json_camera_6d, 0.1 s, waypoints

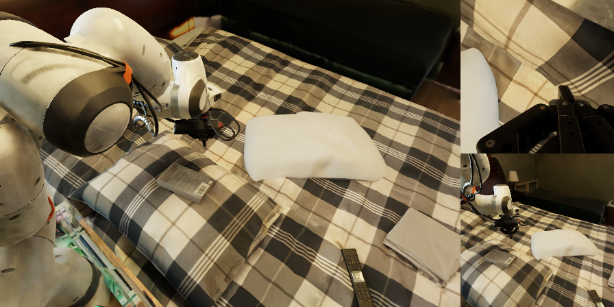R -91 -39 973, 7 64 77, -100 2 8, 0. Camera 1230, 0 -64 -77
{"arm": {"position": [-0.091, -0.039, 0.973], "rotation": [-0.038, 0.772, -0.634, -0.997, 0.018, 0.081], "gripper": 0.000}}

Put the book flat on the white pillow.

{"arm": {"position": [-0.124, -0.009, 0.938], "rotation": [-0.118, 0.775, -0.621, -0.991, -0.052, 0.124], "gripper": 0.000}}
